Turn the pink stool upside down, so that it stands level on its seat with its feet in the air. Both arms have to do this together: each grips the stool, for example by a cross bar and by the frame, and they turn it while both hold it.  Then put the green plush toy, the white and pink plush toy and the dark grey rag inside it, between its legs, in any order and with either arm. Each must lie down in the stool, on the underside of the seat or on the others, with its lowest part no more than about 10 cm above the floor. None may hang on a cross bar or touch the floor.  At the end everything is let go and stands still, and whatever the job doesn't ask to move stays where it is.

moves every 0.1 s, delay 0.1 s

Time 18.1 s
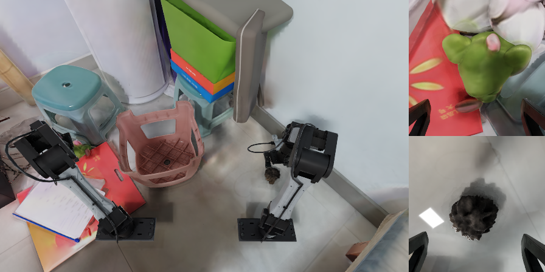C558 R588735357498600498600502506097 L351732374488595529459468585093

L497506507
L499507504
L501506502
L501503501
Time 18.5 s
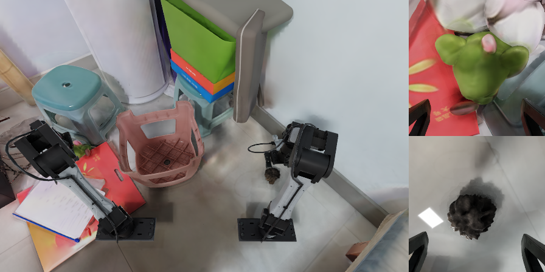C558 R588735357499600497600501505097 L350734376489595531458468585093

hold
hold
hold
hold
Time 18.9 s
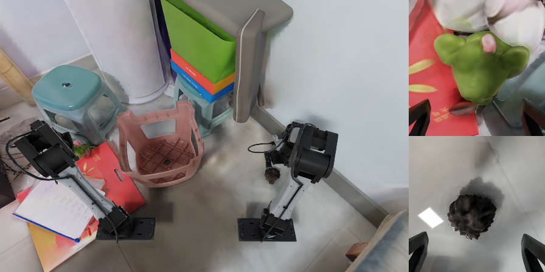C558 R588735357499600497600501505097 L350734376489595531457468585093

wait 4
L501509506496503501500
L502517512492505502500
L501525512492505503500
L502528512493505503500
L499528509496503503500
